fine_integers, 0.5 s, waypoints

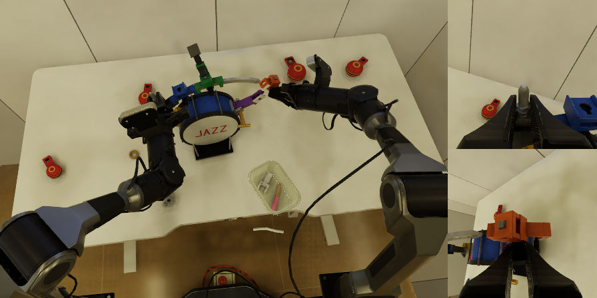R 463 -177 179, 52 69 -51, 13 -65 -75, 13. L 436 115 227, 98 12 -16, 16 -95 28, 14. Camera -7 -15 868, 43 -3 -90, -7 -100 -1
46347,-17661,17898,-21756,1456,-6888,1276,43594,11485,22698,22638,4727,19659,1422

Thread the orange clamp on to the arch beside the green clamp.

46332,-17882,18203,-21903,1519,-7106,22,43598,11520,22703,22713,4581,19677,0
